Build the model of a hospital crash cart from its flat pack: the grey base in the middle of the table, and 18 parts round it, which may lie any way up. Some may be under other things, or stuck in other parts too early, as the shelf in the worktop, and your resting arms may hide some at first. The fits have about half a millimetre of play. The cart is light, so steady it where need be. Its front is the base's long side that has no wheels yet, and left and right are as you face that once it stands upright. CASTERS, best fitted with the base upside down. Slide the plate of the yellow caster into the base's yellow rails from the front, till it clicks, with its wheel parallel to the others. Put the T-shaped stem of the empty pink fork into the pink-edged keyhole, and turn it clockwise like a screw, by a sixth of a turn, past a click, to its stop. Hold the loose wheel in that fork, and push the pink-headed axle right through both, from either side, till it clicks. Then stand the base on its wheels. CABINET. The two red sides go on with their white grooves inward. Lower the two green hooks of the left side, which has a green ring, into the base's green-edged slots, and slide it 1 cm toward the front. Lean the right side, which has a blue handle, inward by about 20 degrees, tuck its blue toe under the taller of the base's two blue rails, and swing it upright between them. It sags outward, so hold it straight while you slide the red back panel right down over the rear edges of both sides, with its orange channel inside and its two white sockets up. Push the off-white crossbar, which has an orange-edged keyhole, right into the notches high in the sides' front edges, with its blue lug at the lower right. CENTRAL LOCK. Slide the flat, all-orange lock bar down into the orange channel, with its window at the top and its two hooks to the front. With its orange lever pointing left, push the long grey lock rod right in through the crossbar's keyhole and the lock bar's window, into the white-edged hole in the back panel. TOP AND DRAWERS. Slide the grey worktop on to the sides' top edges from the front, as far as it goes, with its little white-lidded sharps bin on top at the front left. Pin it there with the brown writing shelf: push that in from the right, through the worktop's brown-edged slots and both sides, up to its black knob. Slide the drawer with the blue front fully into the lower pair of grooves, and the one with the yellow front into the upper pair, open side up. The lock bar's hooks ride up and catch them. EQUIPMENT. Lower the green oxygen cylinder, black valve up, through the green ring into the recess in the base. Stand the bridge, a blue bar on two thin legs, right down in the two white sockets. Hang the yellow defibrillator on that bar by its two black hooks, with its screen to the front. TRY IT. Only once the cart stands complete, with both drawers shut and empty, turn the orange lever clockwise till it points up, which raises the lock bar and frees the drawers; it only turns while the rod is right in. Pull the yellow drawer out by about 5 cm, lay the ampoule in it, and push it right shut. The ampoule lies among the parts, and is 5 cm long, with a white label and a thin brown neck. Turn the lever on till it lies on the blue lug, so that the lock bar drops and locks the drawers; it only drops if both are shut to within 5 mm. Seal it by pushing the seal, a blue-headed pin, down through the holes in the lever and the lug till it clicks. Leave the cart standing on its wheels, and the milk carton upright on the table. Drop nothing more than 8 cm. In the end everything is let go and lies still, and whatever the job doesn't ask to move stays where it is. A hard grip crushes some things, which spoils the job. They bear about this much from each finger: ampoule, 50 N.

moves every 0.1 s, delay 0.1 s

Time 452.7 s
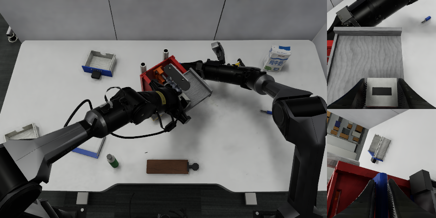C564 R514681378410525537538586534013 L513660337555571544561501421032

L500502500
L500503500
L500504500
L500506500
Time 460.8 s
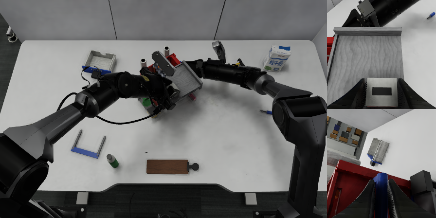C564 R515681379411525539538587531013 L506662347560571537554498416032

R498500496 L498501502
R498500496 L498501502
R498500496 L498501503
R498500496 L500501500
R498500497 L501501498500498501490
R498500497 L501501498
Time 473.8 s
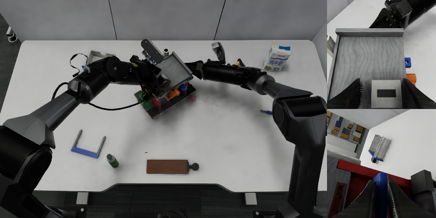C564 R515681378410524537538586534013 L499662356558572538555499417042

L500502500
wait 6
R500500501500501499517
R500500501500501499517
R500500501500501500513
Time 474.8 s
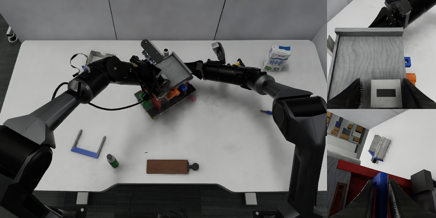C564 R514681378410525537537587533021 L499663356558572537555499417042

R501500501
hold
hold
R512498497 L498498499
R523495493 L496497499500499500500
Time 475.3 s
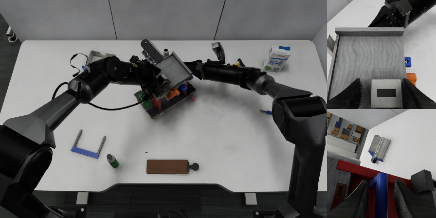C564 R514681378411525537538587533028 L499663356558572537555499417042

R534491491502504498500 L496495498
R541487492503508498500 L495493497
R542487494505513496500 L494492496
R542488497506517494500 L493490495
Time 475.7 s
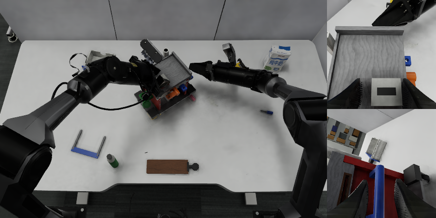C564 R524678376413526543541585532028 L498663356558573537556498417042

R545492498505520492500 L494490494
R547495498504522491500 L494491493
R534498498503516493500 L497492490500502501500
R519500499502509496500 L500493488
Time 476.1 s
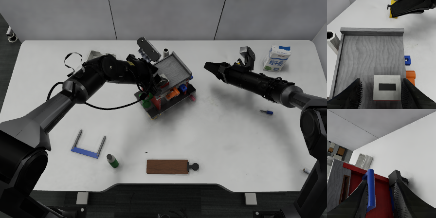C564 R537675374426530561554579527028 L497660356558572538556499417042

R508501500501503499500 L504494486500504501500
R504501499 L506494485500504502500
R503501499 L509495484500505502500
R503501499 L511496483500505503500
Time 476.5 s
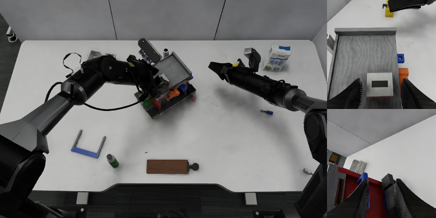C564 R539675374430531564558578526028 L497659353558573536553499415042

R503500499 L512495484500505502500
R502500499 L513494484501506502500
L514492484501506502506
L515492484501506503506
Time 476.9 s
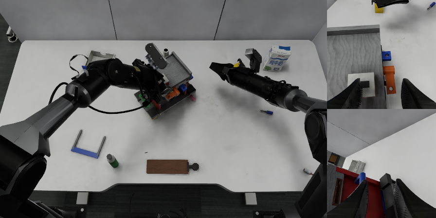C564 R540675374430531565558578525028 L501660348558576531548499412043

R499498499 L517492482501507503508
R499498500 L518494480501507504506
L522498473501510506513
L524503467500511508510
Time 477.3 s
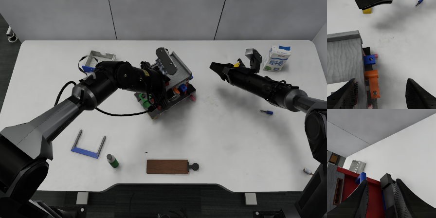C564 R540675374430531565558578525028 L506659343557578527541501409054

L520504471500510507505
L516511470498509509500
L513518468497509511500
L512522465497509512500
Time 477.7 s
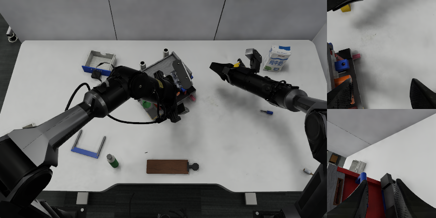C564 R540675374430531565558578525028 L512661333553583520531504405061

L508526464497509513500
L504529465496508514500
L500532466496508514500
L496534465495507516500
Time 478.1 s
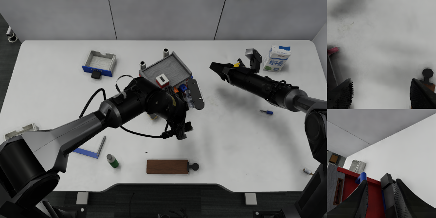C564 R540675374430531565557578525028 L515668322543589513520504402061

L492535465496507516500
L491534467496507516500
L488534467497507516500
L485534467497507517500
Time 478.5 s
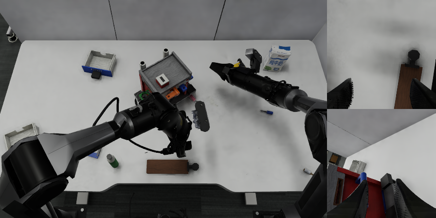C564 R540675374430531565557578525028 L514678312529596506512503401061

L485530470498507516500
L485529474498506514500
L486526478499505512500
L487524481500505511500
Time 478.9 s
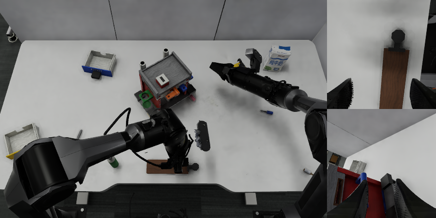C564 R540675374430531565557578525028 L510686304516599502505501400061

L489519485500504509500
L492517491500503506500
L495516494500502504500
L496515496
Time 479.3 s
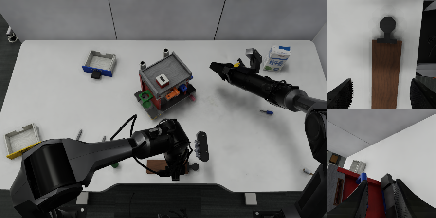C564 R540675374430531565557578525028 L508691300507600501501501400061

L498513496
L499512497
L500512497
L499512497
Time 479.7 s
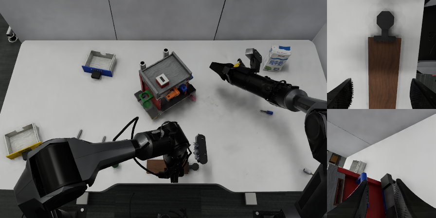C564 R540675374430531565557578525028 L507695299505600501501501400061

L499510498
L499507498
L499504498
L499503498
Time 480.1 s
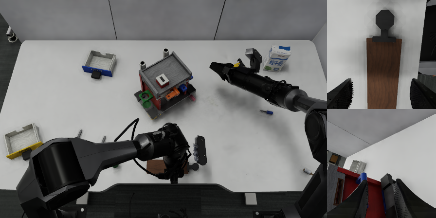C564 R540675374430531565557578525028 L507697299505600501501501400061

L499503498
L500502498
hold
hold
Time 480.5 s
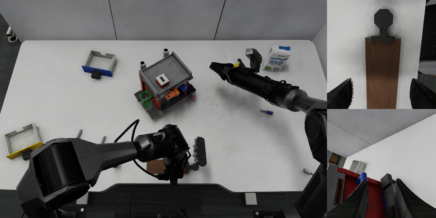C564 R540675374430531565557578525028 L506698299504600501500501400061

hold
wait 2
L500508501
L500515501
L500518502
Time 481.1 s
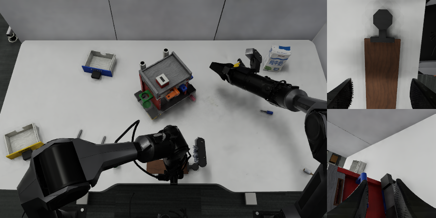C564 R540675374430531565557578525028 L506699298505600501500501400061

L499513502
L500510502
L500508502
L500509503
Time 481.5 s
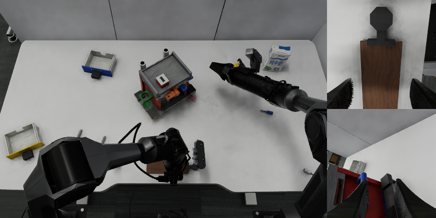C564 R540675374430531565557578525028 L507704298504600501500501400061

L499509502
L499509502
L499509503
L499507503
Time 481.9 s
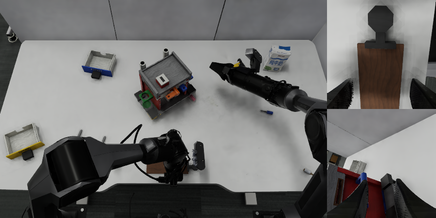C564 R540675374430531565557578525028 L507707298504600501499501400061

L499504503
L499501503
L499501503
L499501503
L499501503
L499501503
L499501503
L499501503
L499501502
L500500501500500501500
L500498501
L500498501
L499499501
L499499501
L499498501
L499499501
L500499501
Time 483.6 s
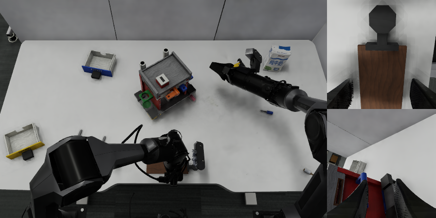C564 R540675374430531565557578525028 L507708299504600502499502400061

hold
hold
hold
L501499500500500500460
L501499500500500500460
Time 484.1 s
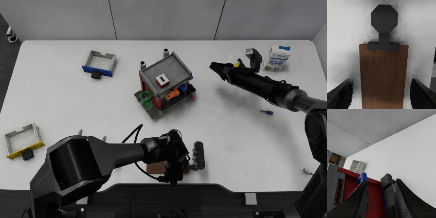C564 R540675374430531565557578525028 L507708299504600502500502400055

L501499500500500500460
L500499500500500500460
L500500500500500500460
L500500500500501500460
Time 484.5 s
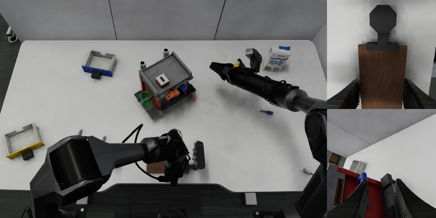C564 R540675374430531565557578525028 L507708299504600502500502400045

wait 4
R500493497506498495500 L501494499
R499486494512496490500 L501488499
R499481491517494486500 L501480500500500499490
R500482489518494484500 L502473501
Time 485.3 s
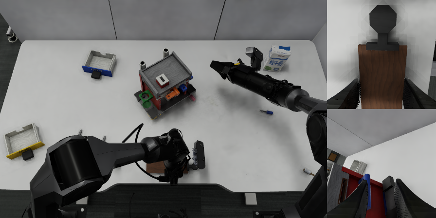C564 R540671374430529565560573533028 L506707299503600501500501400045

R500485488518494483500 L506471502499496495490
R500486488517495483500 L508472503498492493490
R500488487517495482500 L512476505496488490490
R500489487517495482500 L515479507495485489490
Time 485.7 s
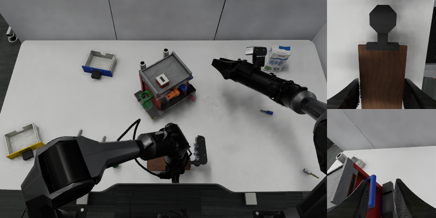C564 R540663371430527566568552551028 L508699300506600501503500400045

R500492486517495482500 L518480510494482487490
R500494486517495482500 L520480512494480485490
R499496485517495482500 L522478514494479484490
R499496485516495482500 L523477517495479483490
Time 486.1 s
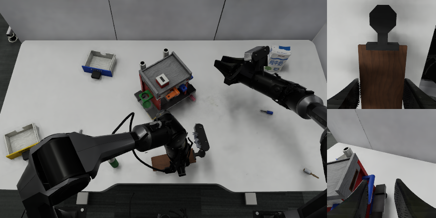C564 R541658367431526568573527563028 L512695303517598496521492402045

R499497484516494481500 L523474520495478482490
R499498484516494481500 L523473522495478482490
R499501483515494481500 L521471524495478482490
R499502483515494481500 L520470526496478482490
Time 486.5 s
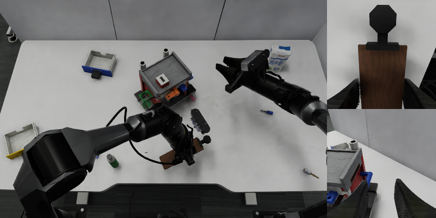C564 R541655363432526568571500571028 L517690308533594495540481410045

R500503483515494481500 L519468527496478482490
R500503483515494481500 L518467529496478482490
R500504483515494481500 L516466531496479482490
R500505482515494481500 L514465532496479482490
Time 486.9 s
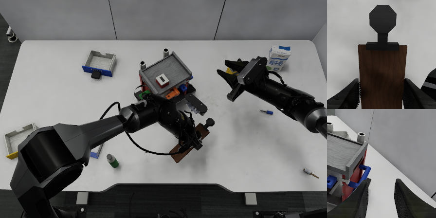C564 R541654358432528568563473573028 L522683316548588498555469422045

R500507482515494481500 L510473523498485487490
R499507482515494480500 L507480513500490491490
R500508482514494480500 L505487506501495495490
R500507483514494481500 L504489504501497496490
